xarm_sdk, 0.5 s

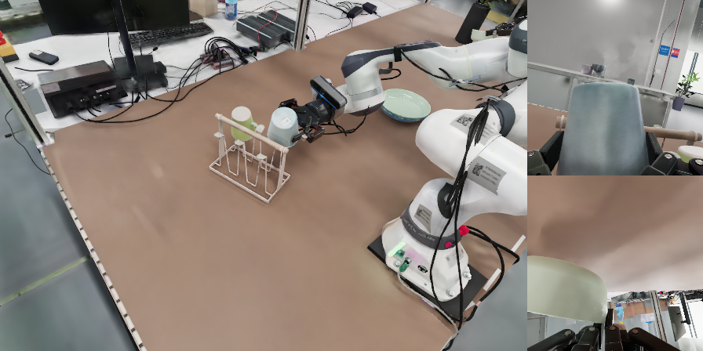R 431 -739 130, 72 55 -43, -57 82 10, 5. L 424 631 181, -2 100 5, 98 1 21, 85. Camera -56 1150 762, 48 -47 -74, -63 -77 7
right.set_servo_cartesian([430.6, -738.8, 129.7, 167.4, 63.8, -156.5])
right.set_gripper_position(51)
left.set_servo_cartesian([423.6, 630.7, 181.4, 76.9, -77.3, -166.1])
left.set_gripper_position(815)

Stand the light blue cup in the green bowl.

right.set_servo_cartesian([442.5, -662.2, 129.9, 134.3, 51.3, -188.3])
right.set_gripper_position(0)
left.set_servo_cartesian([418.5, 628.8, 232.9, 82.6, -78.6, -171.7])
left.set_gripper_position(429)
